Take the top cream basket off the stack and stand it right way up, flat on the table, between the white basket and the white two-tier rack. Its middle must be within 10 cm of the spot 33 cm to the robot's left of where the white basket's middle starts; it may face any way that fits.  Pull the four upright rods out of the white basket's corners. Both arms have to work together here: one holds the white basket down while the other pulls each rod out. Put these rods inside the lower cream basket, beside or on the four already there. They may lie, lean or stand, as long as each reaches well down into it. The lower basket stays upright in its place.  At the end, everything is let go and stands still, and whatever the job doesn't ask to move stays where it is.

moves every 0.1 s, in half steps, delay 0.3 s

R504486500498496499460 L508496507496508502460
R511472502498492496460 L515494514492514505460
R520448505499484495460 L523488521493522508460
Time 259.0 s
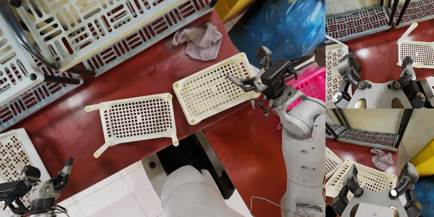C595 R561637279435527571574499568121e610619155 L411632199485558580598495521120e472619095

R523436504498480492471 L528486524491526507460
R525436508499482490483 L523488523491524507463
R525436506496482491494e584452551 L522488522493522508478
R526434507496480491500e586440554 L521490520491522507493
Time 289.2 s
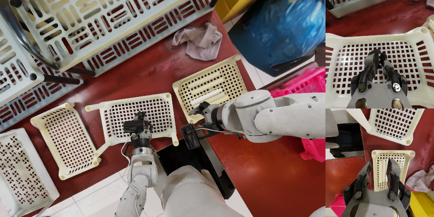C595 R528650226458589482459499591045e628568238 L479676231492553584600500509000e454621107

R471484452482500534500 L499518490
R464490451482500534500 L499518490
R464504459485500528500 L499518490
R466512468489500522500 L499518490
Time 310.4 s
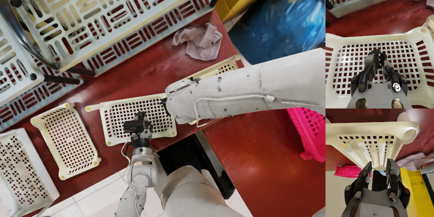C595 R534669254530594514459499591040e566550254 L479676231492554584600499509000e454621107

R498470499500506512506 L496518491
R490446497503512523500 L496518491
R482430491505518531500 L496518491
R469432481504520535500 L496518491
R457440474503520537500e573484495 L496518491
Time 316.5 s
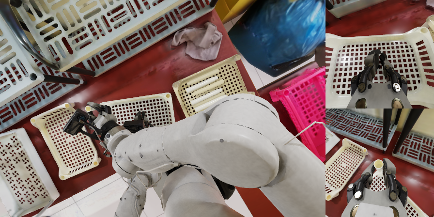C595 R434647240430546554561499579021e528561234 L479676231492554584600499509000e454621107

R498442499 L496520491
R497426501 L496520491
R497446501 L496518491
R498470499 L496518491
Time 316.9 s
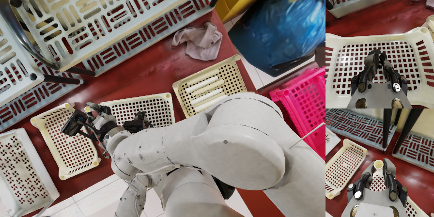C595 R434643240430547554561499579021e529559234 L479676231492553584600499509000e454621107

R501490498 L496518491
R501496498 L496520491
L496518491
L496518491
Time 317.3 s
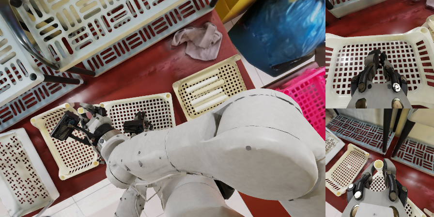C595 R434635240430546554561499579021e530552236 L479676231492553584600499509000e454621107

L496518491
L496518491
L496518491
L496518491
L496518491
R514496504500496496490 L496518491
R529494506499492490490 L496518491
R550490514499488483490 L496518491
R563486515497484477490 L496518491
R570484519498482476490 L496518491
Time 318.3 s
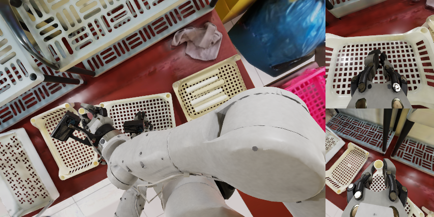C595 R436634240430549553560498580021e532549236 L479676231492553584600499509000e454621107

R570482519500482477490 L496518491
R573486518500484477490 L496518491
R572488516500484477490 L496518491
R572492516499484474490 L496518491
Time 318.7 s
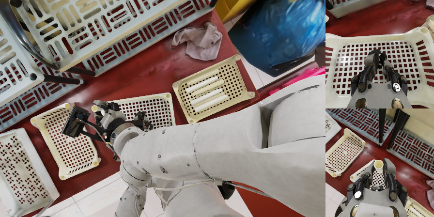C595 R448632241433561543549492587021e540536238 L479676231492553584600499509000e454621107

R572494516499484474490 L496518491
R573496514500482477490e545458495 L496518491
R574500512500484477490e546466497 L496518491
R575502510498486476490 L496518491
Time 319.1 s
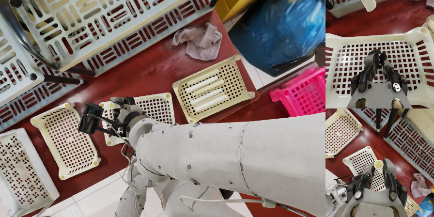C595 R463631243441573534535486593021e548522236 L479676231492553584600499509000e454621107

R575502508498484476490 L496518491
R575506508498484476490 L496518491
R575508508498484476490 L496518491
R573510507498484476490e529486499 L496518491
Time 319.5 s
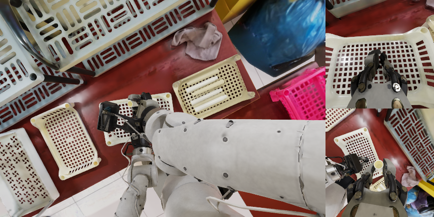C595 R478632244451583525520483596021e556515235 L479676231492553584600499509000e454621107

R574514505498484476490e527492502 L496518491
R573518499497484477490 L496518491
R573522499498484476490 L496518491
R571526498498484476490 L496518491
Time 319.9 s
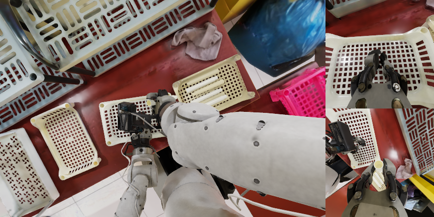C595 R493634244464591518504482598021e561510233 L479676231492553584600499509000e454621107

R570528496498484476490 L496518491
R570532493498486476490e498508508 L496504491
R568534492498486476490e496512511 L496490491
R567536486496486476490 L497462489498500499540
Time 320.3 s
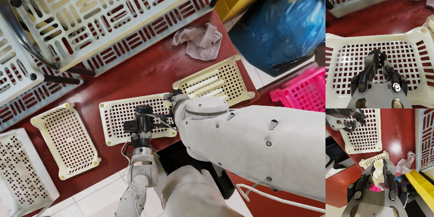C595 R507639243477597513489484598021e562509232 L479676231492553584600499509000e454621107

R564536487497484477490 L502432492501500498540
R542524493498490485490 L502448497501500498535
R537524492497492486490 L502452485503500499516e503492476
R543530495498490485490 L502448466500500500505e502484462
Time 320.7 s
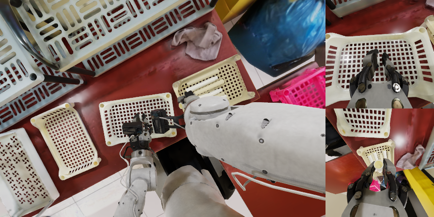C595 R520645241492599510476489597021e560511233 L479672229492556582600499510020e452620105

R543528495499492486490 L505450468
R544536496499490486490 L502458473
R549544497499488483490e479536520 L501464475
R534532497498492487490e487530518 L500476484
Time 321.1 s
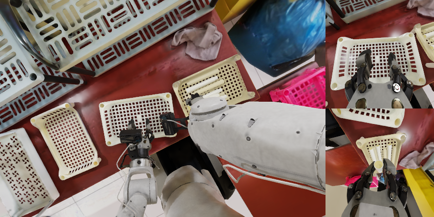C595 R529650240501600508469493595021e556514234 L479661224493556583600499509045e451617100

R520532502498496492490 L501490494
R518536509500496493490
R519536507500496493490
R513530506499496495490
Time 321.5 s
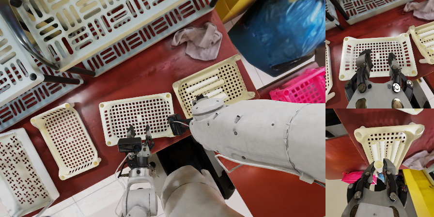C595 R536657239510599507462497593021e553519237 L480656220493556583600499509045e449615096

R507516504
R505514503
R503516502
R505516503
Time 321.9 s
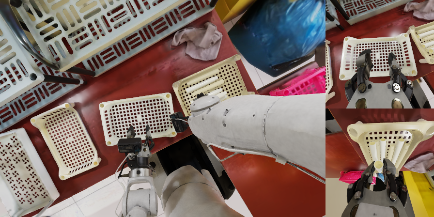C595 R539663240513599507460499592021e550524239 L480656220493556583600499509045e449615096

R502514504501498498490
R502514504
R502514504
R505514503
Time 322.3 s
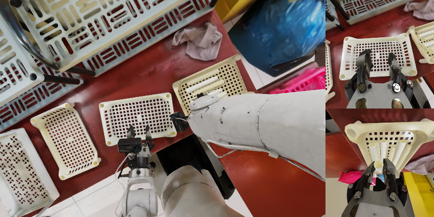C595 R539666240514599507460499592021e549526240 L480656220493556583600499509045e449615096

R502508504501500498521
R501504503501500498521
R501502503501500498516
hold
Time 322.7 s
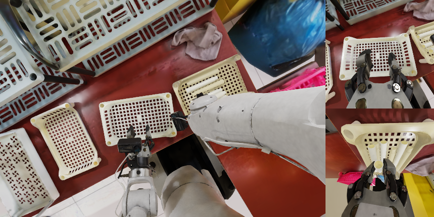C595 R540668240514599507459499591022e548529240 L480656220493556583600499509045e449615096

Re506504506
Re506502506
hold
R499486502
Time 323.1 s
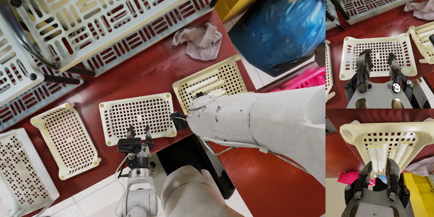C595 R540669240515599507460499591040e548529240 L480656220493556583600499509045e449615096

R499470502
R500434500
R502406501
R497402505
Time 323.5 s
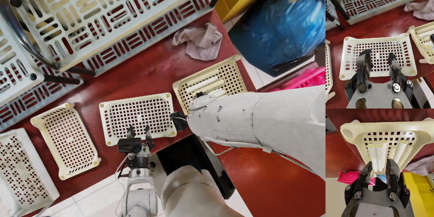C595 R540667240515599507459499591040e549527240 L480656220493556583600499509045e449615096

R497408505e562434470
R498440503e550460483
R496470502
R501488498
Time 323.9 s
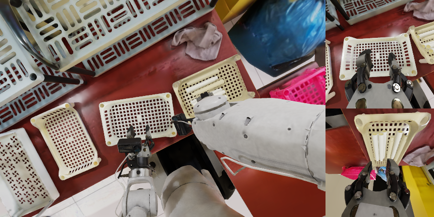C595 R540650240516598507459500591040e556514234 L480656220493556583600499509045e449615096

R501496498
hold
hold
hold
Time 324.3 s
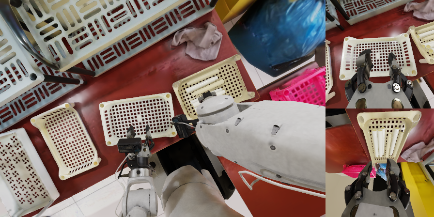C595 R539644241515599508459499591040e562509232 L480656220493556583600499509045e449615096

hold
hold
hold
hold
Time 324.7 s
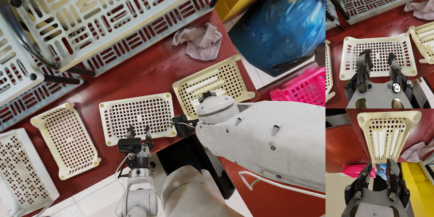C595 R540644241515599508460499591040e562509232 L480656220493556583600499509045e449615096

hold
hold
hold
hold
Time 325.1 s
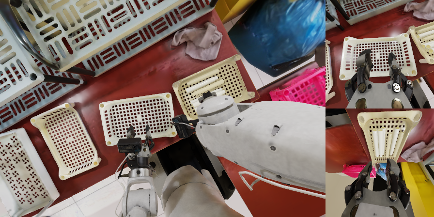C595 R540644240515599508460499591040e562509232 L480656220493556583600499509045e449615096

hold
hold
hold
hold
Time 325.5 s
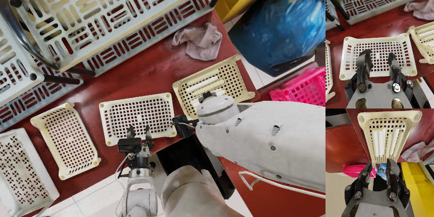C595 R540644240515599508460499591040e562509232 L480656220493556583600499509045e449615096

done
